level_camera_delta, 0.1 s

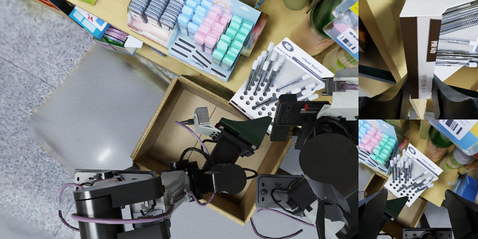R 161 557 47, 2 54 84, 100 -2 -1, 87. L 118 803 21, 50 29 81, 19 -96 22, 29. Camera 872, -9 100 3, 100 9 0

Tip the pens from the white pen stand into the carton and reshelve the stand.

R500500500 L499488501501499496493
